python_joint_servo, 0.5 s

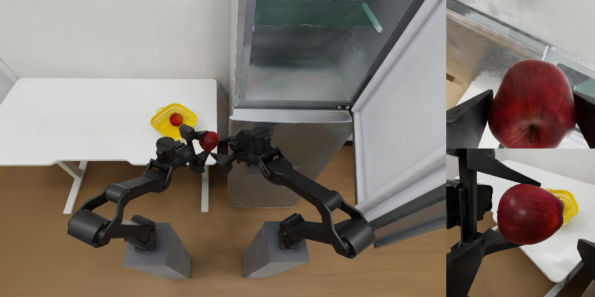R joints 29 70 36 8 -24 -4, 288 -11 277, 52 75 -40, 79 -61 -12, 86. L joints -23 76 24 42 25 -111, 317 36 271, 66 -73 -17, 42 17 89, 65. Camera -161 8 964, 54 -3 -84, -2 -100 3
right.servo_j([0.501, 1.214, 0.630, 0.132, -0.422, -0.068])
right.gripper.move(0.086)
left.servo_j([-0.403, 1.329, 0.418, 0.725, 0.431, -1.933])
left.gripper.move(0.065)

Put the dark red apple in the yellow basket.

right.servo_j([0.502, 1.211, 0.632, 0.131, -0.422, -0.068])
left.servo_j([-0.384, 1.417, 0.553, 0.606, 0.393, -1.797])
left.gripper.move(0.058)
